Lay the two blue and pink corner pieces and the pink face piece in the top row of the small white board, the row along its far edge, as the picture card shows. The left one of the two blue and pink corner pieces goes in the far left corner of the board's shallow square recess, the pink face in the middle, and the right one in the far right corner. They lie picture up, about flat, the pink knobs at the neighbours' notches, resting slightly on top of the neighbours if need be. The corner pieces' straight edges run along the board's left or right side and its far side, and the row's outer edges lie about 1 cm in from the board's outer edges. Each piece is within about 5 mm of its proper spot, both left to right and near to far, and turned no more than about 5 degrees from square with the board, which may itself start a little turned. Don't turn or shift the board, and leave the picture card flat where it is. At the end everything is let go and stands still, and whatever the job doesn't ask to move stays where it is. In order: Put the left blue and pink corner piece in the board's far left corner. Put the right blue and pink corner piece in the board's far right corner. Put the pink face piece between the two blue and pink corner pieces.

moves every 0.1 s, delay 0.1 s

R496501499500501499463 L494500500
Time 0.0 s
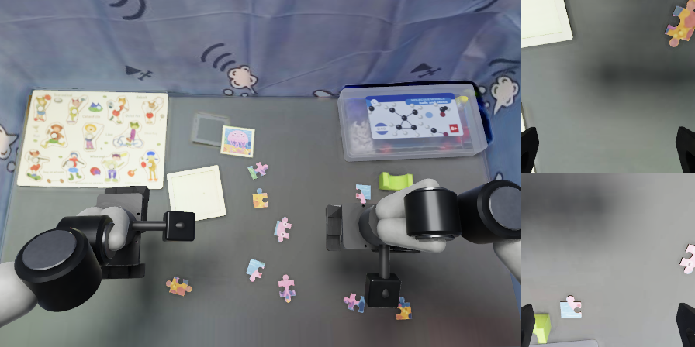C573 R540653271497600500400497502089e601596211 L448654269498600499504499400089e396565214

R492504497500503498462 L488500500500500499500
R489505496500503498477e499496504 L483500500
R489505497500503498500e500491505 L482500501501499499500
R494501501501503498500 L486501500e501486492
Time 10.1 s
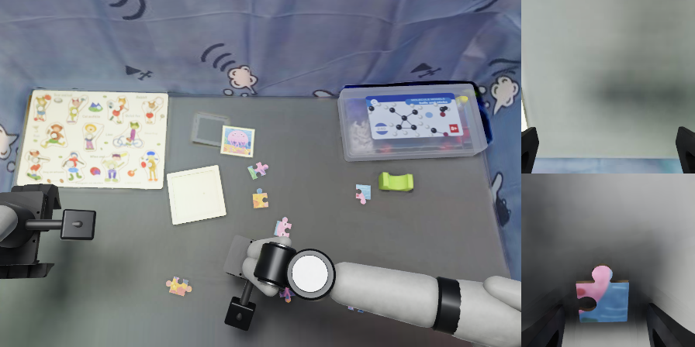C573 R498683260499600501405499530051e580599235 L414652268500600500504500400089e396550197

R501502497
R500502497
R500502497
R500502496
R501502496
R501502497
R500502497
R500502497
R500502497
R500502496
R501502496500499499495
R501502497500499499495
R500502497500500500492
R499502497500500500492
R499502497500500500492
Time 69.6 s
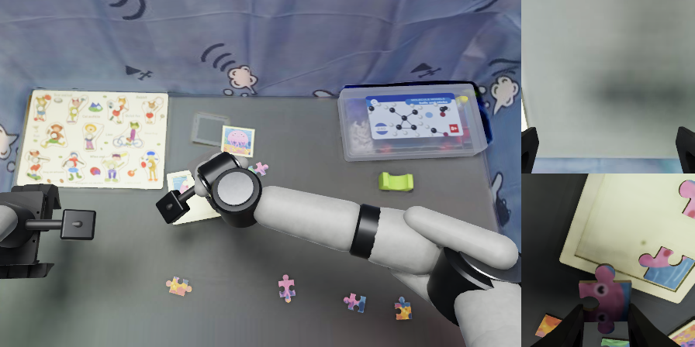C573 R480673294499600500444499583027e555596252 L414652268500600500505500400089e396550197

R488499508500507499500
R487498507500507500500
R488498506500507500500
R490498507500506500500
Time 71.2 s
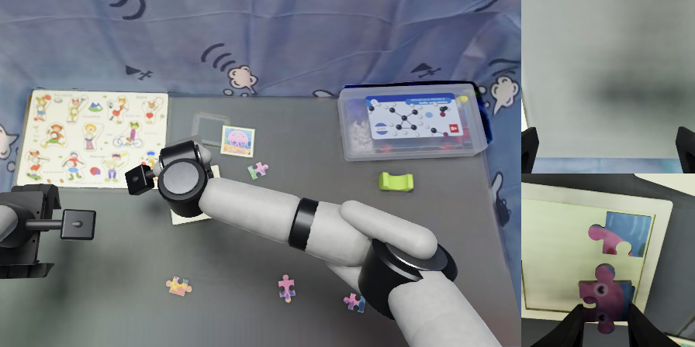C573 R468674300500600500469500595027e538601254 L414652268500600500505500400089e396550197

R498502504501505500500
R497502503501504501500
R498502505501504501500
R499502505501505500500
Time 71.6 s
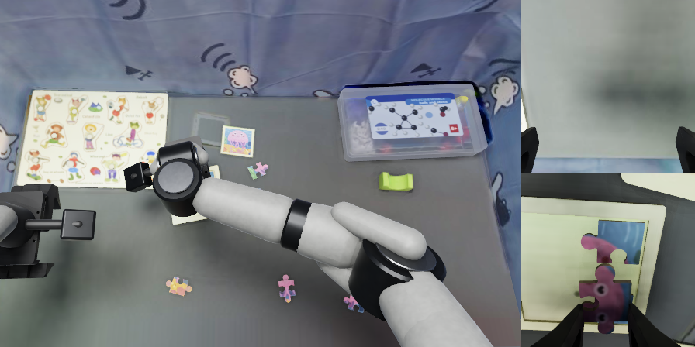C573 R467676300500600500474500597027e536602253 L414652268500600500505500400089e396550197

R499502504501505500500
R498500503
R499499504
R501498505
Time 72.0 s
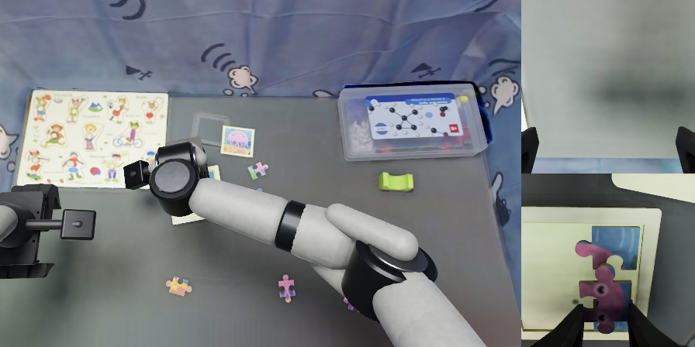C573 R467677300500600499478500598027e534603253 L414652268500600500505500400089e396550197

R501498504
R500498504
R500498504
R501498504
R501498504
R501498504
R501498504
R501498503
R501498504
R501499503
R501499503
R501499502
R501499502
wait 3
R501501501
R500503501
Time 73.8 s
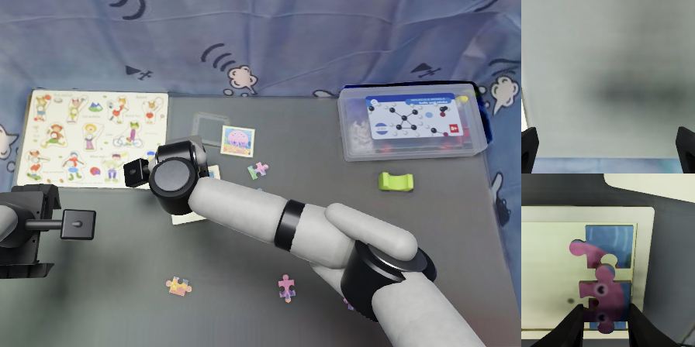C573 R466677301499600500479500598027e534603253 L414652268500600500505500400089e396550197

R500505501
R501506501
R500505500500501500500
R498504500
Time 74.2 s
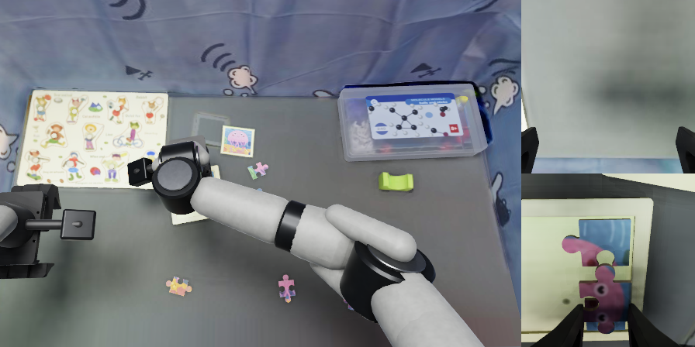C573 R468679302500600501480499598027e534604253 L414652268500600500505500400089e396550197

R498504500
R499504500
R499505500
R498505500
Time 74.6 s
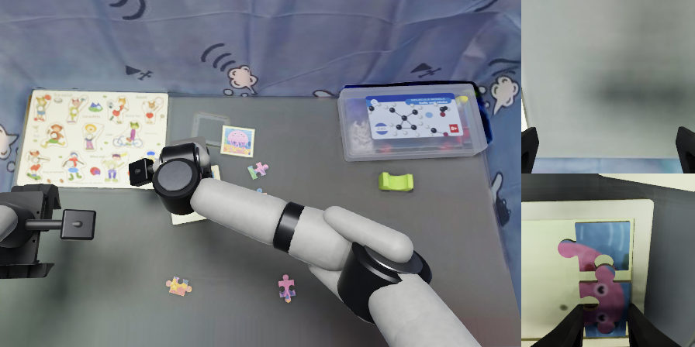C573 R468680302500600501481499598027e533604253 L414652268500600500505500400089e396550197

R498503499
R497501499
R498499500
R498499500
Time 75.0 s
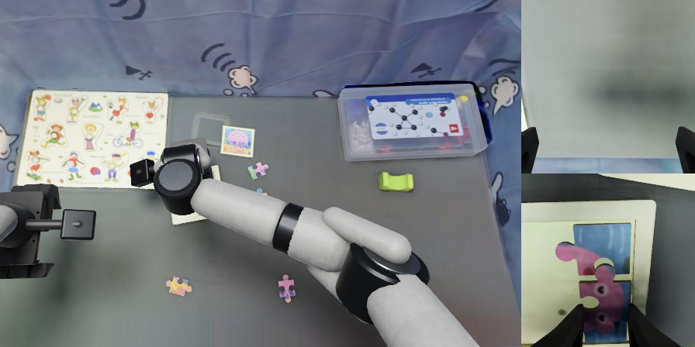C573 R468681302500600501482499598027e533605252 L414652268500600500505500400089e396550197

R498500500
R498500500
R498500500
hold
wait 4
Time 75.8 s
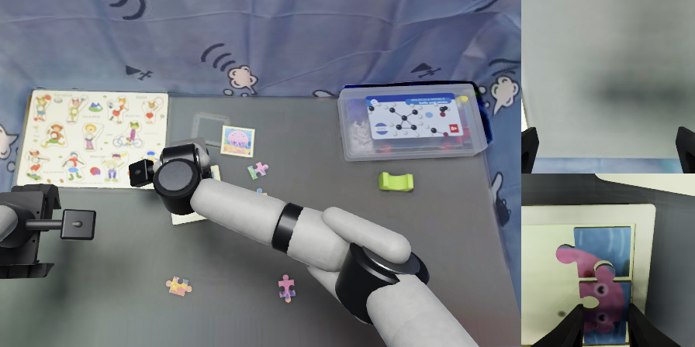C573 R467681302500600501481499598027e533605252 L414652268500600500505500400089e396550197

hold
R499500499
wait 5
R500500500500500500516
R500500500500500500516
R500500500500500500510
hold
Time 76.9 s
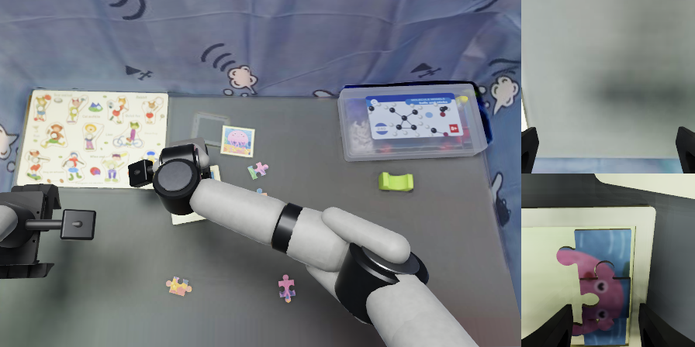C573 R467681302500600501481499598041e533605252 L414652268500600500505500400089e396550197

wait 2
R500495499
R500490500
R501486500
R503484500
R504484499
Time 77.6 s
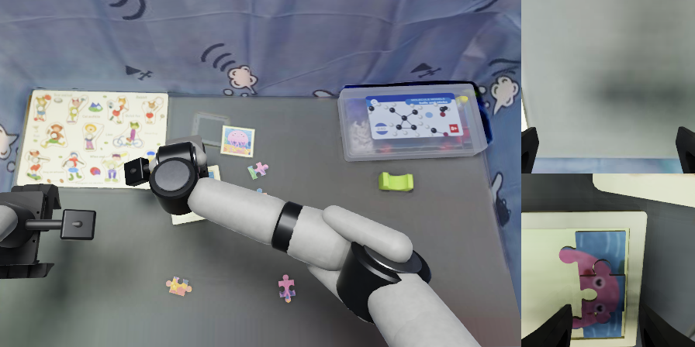C573 R466678302499600502480498598042e533604253 L414652268500600500505500400089e396550197

R503489498
R503489496499500499529
R504488494498501499529
R503485495498501499516
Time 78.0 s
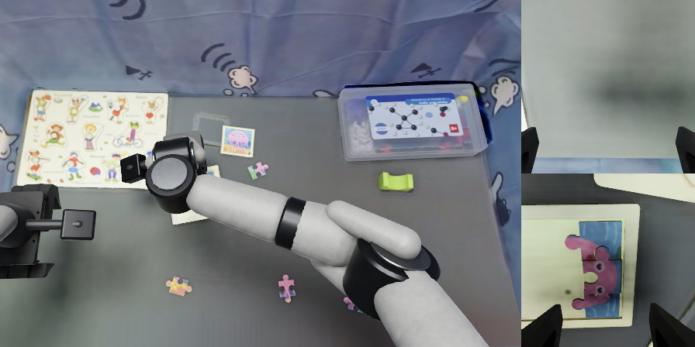C573 R466673302499600502480498598061e535601254 L414652268500600500505500400089e396550197

R503485496
R503486495
R504488492
R504489489
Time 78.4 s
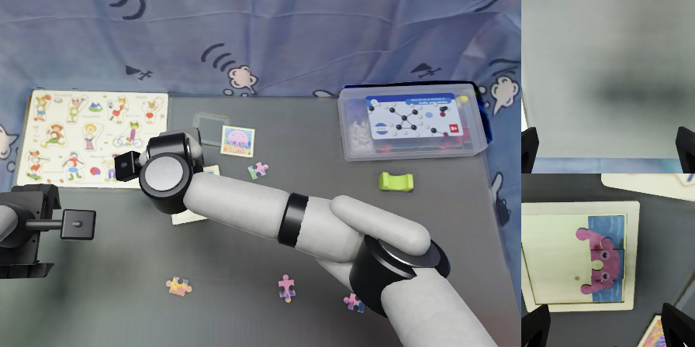C573 R466667301499600501481498598070e536598255 L414652268500600500505500400089e396550197

R504490487
R503489488e506486503
R504490489e505485503
R504493496
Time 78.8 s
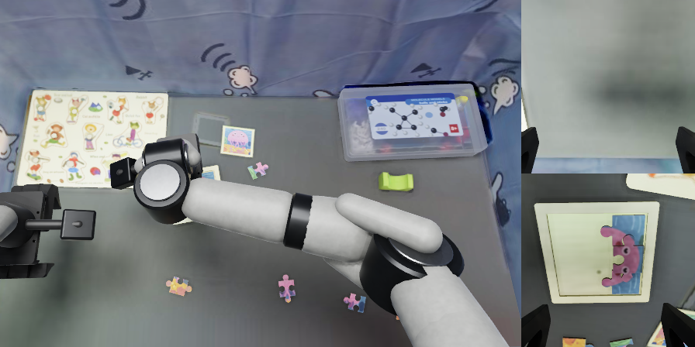C573 R466663296499600500481500598070e538595256 L414652268500600500505500400089e396550197

R504497500
R504501499
R503501499
R503500499
R503500499
R503500499
R503500499
R503500499
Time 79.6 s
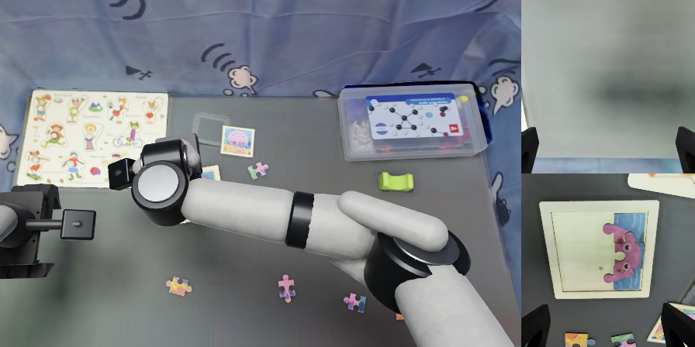C573 R466661295499600500481500598070e538593256 L414652268500600500505500400089e396550197

R502501499
hold
hold
hold
